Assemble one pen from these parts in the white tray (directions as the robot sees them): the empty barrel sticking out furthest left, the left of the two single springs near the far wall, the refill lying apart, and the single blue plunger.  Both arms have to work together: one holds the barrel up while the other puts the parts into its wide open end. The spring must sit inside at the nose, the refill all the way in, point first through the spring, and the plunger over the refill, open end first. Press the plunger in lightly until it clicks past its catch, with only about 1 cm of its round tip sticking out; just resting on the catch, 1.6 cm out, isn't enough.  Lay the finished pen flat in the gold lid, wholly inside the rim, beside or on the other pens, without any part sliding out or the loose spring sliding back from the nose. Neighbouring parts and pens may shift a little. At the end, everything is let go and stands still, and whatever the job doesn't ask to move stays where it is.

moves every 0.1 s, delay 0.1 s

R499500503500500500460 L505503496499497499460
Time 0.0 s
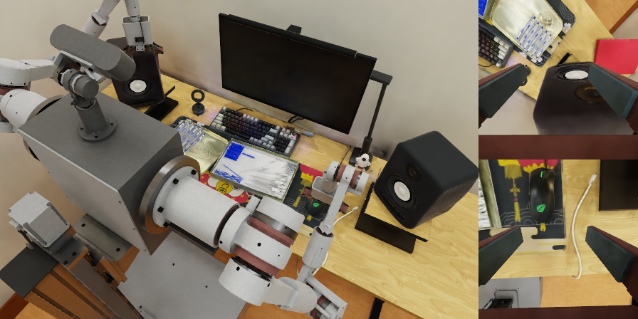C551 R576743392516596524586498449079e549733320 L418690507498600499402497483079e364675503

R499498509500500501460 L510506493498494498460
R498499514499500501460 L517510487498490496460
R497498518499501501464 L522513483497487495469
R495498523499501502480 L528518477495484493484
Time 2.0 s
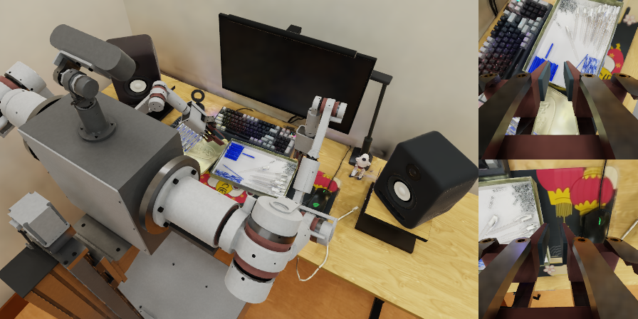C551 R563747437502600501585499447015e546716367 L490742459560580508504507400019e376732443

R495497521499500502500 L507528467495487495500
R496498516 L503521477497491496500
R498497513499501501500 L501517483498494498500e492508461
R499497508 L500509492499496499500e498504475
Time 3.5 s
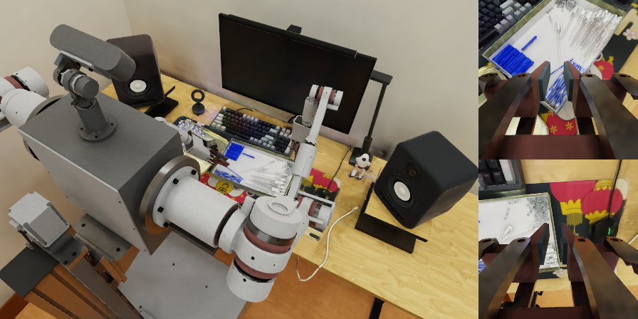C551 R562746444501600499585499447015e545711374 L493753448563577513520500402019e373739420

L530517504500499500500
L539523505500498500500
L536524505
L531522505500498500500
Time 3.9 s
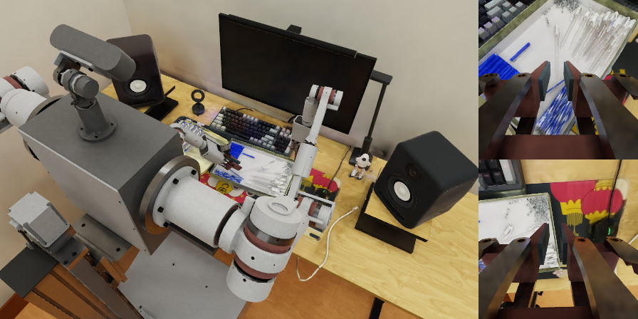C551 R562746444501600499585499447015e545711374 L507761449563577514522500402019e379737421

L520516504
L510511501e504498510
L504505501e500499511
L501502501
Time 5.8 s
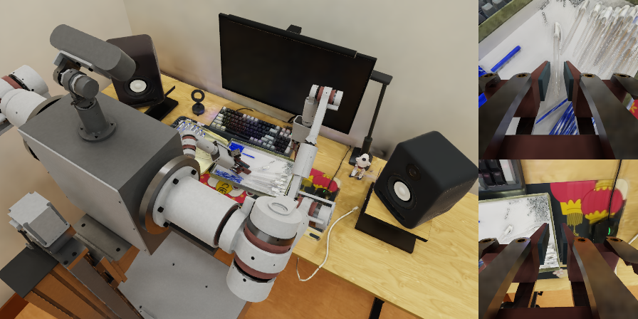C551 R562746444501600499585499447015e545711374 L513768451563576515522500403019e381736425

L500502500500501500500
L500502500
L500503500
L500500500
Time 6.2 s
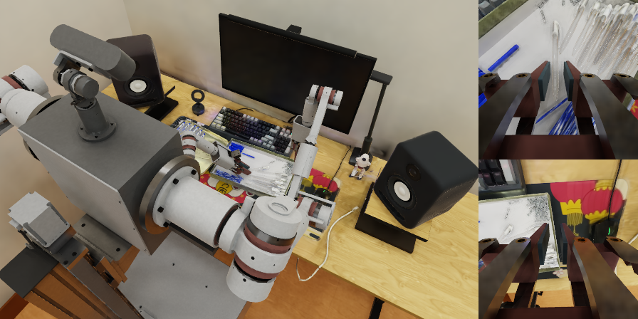C551 R562746444501600499585499447015e545711374 L513769451563576514522500402019e381736425

L500500500
hold
hold
L500500500500500500482
L499501500500500500482
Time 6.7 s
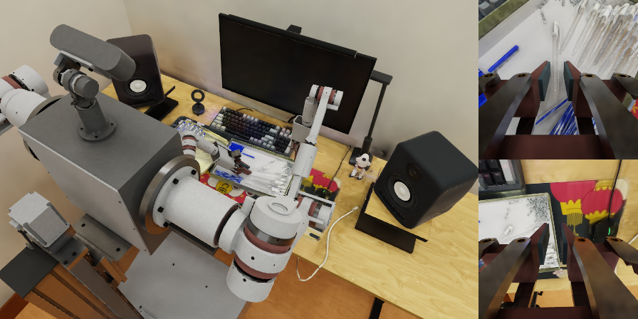C551 R562746444501600499585499447015e545711374 L513769451563576514522500402010e381736425

L500501500500500500492
L500500500500500500494
L500500500500500500494
L500500500500500500494
L500494501
L500487500
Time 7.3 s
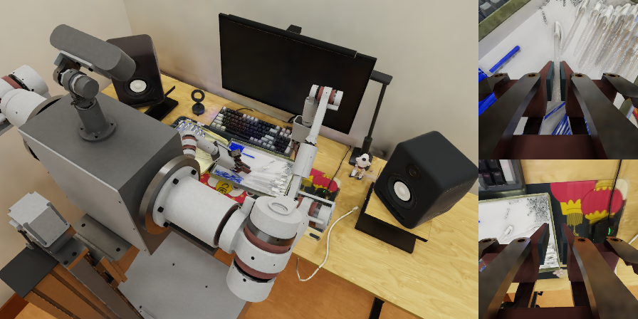C551 R562746444501600499585499447015e545711374 L513769451563576514522500402008e380736426

L489479508506503499494
L479472515511505498494
L473478519515507498494
L472483520518508497494
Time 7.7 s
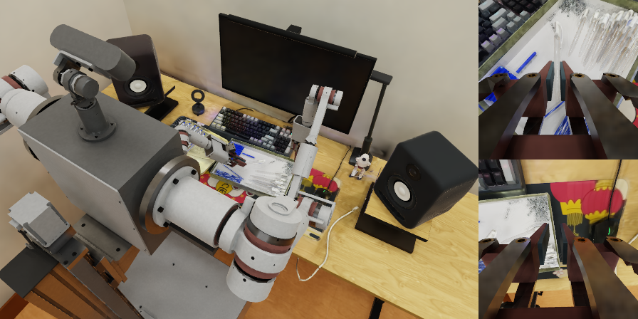C551 R562746444501600499585499447015e545711374 L506759456566572520515514402008e373737429

R492503504500504500500 L472490519519508497494e460506497
R483507507500508500500 L474495516518509498494e460505490
R470514511500512500500 L476498514517508498494
R461519515500517500500 L477499515518508497494
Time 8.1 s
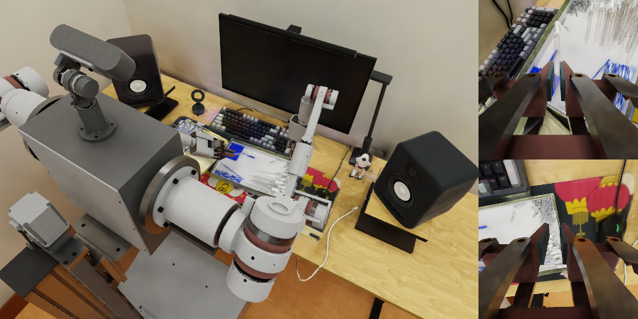C551 R556749448501600499577499437015e539712375 L496755464572562531505540409008e357738430

R456520516500518501500 L478499514518509498494
R456519516500517501500 L477500514518509498494e458496496
R458520515500517500500 L478498514519509497494e458495492
R459520515500517500500 L477500513518507498494
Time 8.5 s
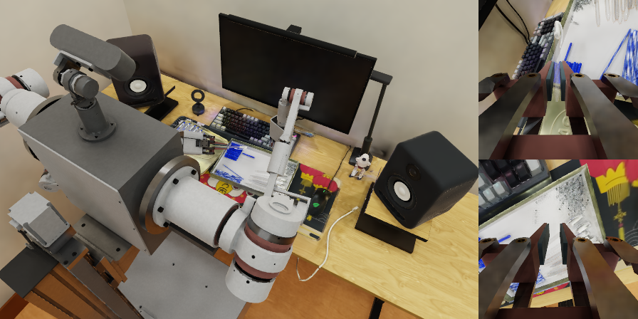C551 R538757455501600500557499418015e527713377 L487753469580549536495564423008e339736433

R476522512500510501500e491500501 L477501514518508498494
R493524509500504501500e506501499 L477500514518509498494
R505520503 L481501512514506499494
R505512502 L486501509510504499494
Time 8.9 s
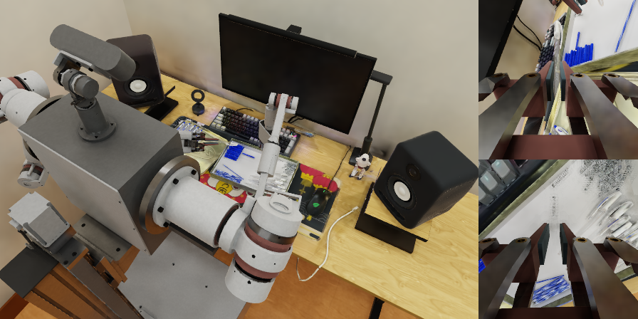C551 R532766458500600499548499412015e523714377 L479752476585536538491582443008e325732433

R503506501 L493500504505502500494
R500502500 L497501502
hold
hold
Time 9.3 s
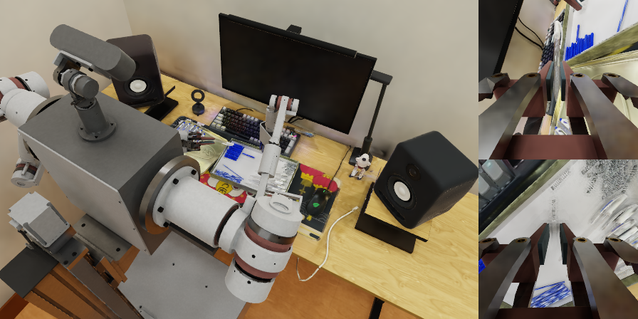C551 R533768459500600499547499412015e523714377 L477752477586535538490584446008e321731433

hold
R501501500
R501501501
R501501501
R502502501
R502502501e511499500
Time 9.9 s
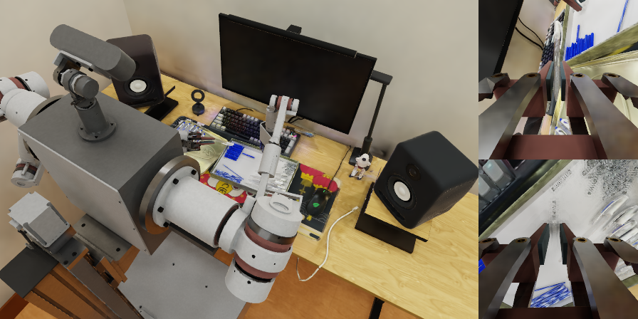C551 R533768459500600499547499412015e524714377 L477752477586535538490584446008e321731433

R502501501e512499500
R504501501
R502502501
R502502501
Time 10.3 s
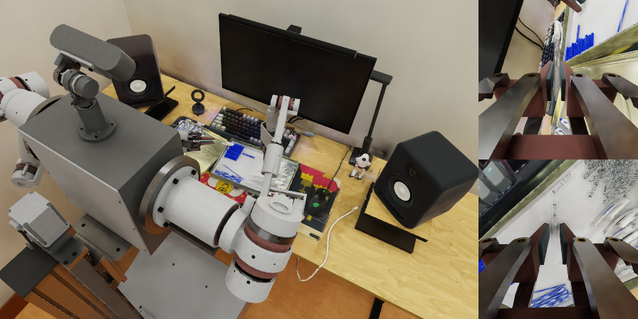C551 R534769460500600499548499412015e527713378 L477752477586535538490584446008e321731433

R502502501
R502501501e509499500
R501501501e510499500
R503502500
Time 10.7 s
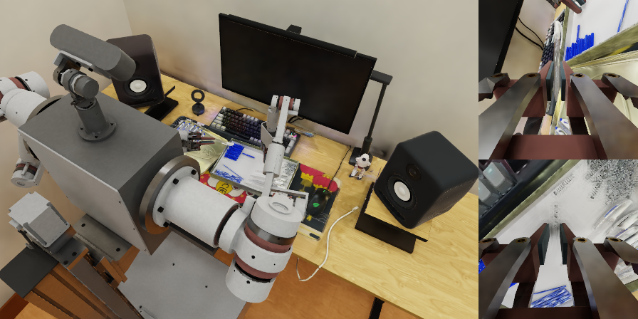C551 R535769460500600499548499412015e528713378 L477752477586535538490584446008e321731433

R502502500
R501502501
R501502500
R500502500
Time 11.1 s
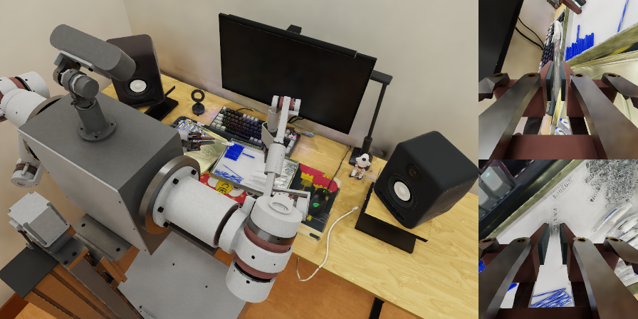C551 R535770460500600499548499412015e530713378 L477752477586535538490584446008e321731433

R500503500e507499499
R500500500
R500500500
hold
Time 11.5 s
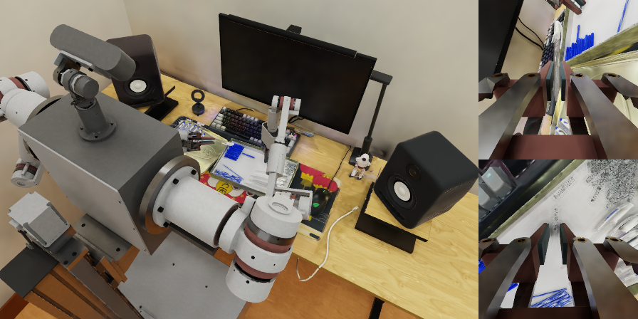C551 R535770461500600500548500412014e531713377 L477752477586535538490584446008e321731433

R500500499
R500499499
hold
R501500500500500500492
R502500500500500500492
hold
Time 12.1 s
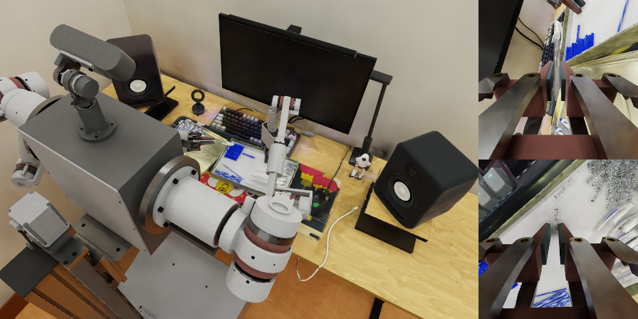C551 R535770461500600500548500412004e531713377 L477752477586535538490584446008e321731433

hold
hold
hold
R500495500
R500490500
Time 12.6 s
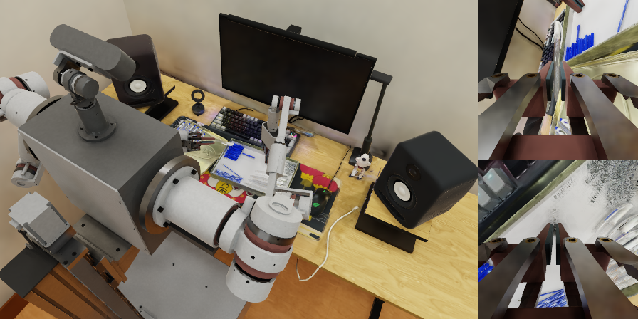C551 R535769460500600500548500412004e531712378 L477752477586535538490584446008e321731433

R499485500500493500500
R497481501500487500500
R496483502500480500500
R494488502500473500500
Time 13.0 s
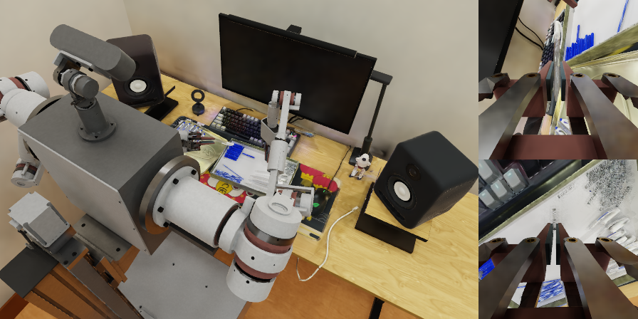C551 R534763461500600499564500423004e533711379 L477752477586535538490584446008e321731433

R494490501500471500500
R494491501500471500500
R494491502500471499500
R494492502500471499500
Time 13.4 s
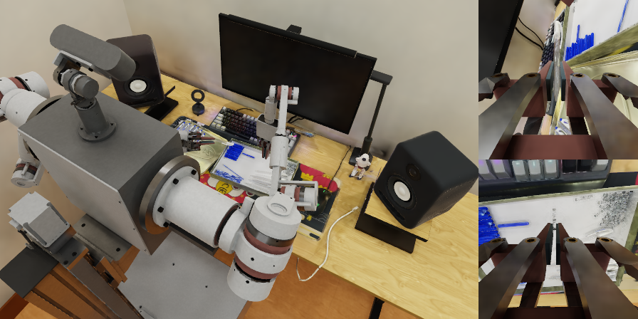C551 R531759462500600499591500458004e536708381 L477752477586535538490584446008e321731433

R494492501500472500500
R494492501499472500500
R493492501499471499500
R492492501499472499500
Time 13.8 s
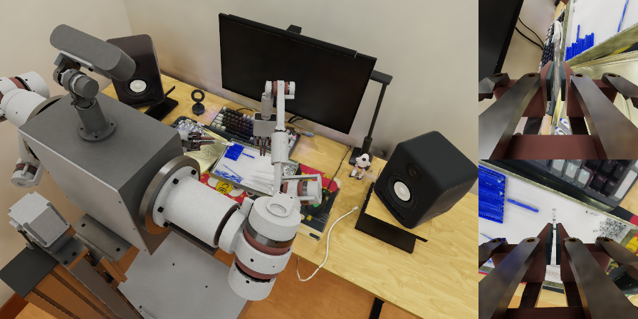C551 R528755462501600498600499502004e539706383 L477752477586535538490584446008e321731433

R492492501499472499500
R493492502499472499500
R492493501498473498500
R492494501498473498500
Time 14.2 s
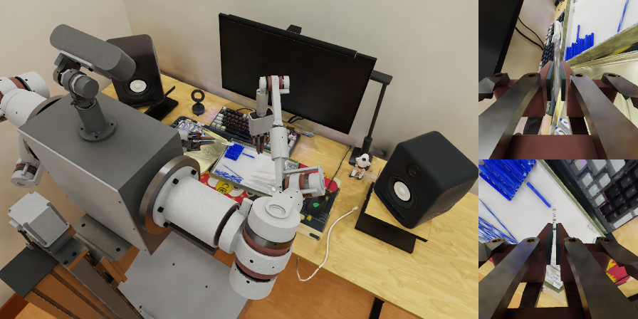C551 R525752463503600497590498543004e540702386 L477752477586535538490584446008e321731433

R491494501498472498500
R491494501498473498500e494496506
R491493501498473498500e492496505
R489493501498473499500
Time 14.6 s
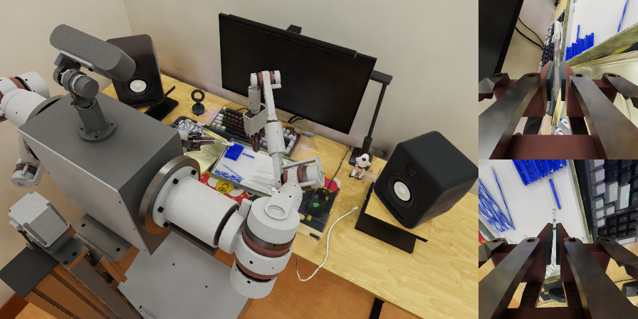C551 R521750463507600496565499576004e539699388 L477752477586535538490584446008e321731433

R489494502498475499500
R488495502498476498500
R484498504499486499500
R481500506500496500500e481500505
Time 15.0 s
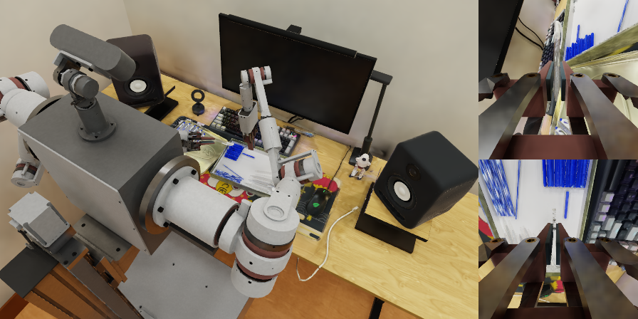C551 R515748464510599496537500593004e537697391 L477752477586535538490584446008e321731433

R484501505e481501504
R486501504
R494501502
hold
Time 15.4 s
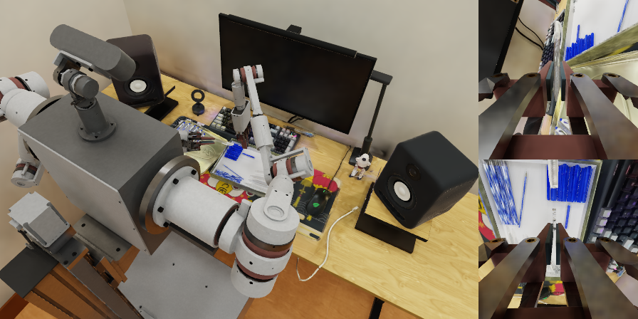C551 R510748466510599496537500593004e532697392 L477752477586535538490584446008e321731433

hold
hold
R496500502
R493501503
R491501504
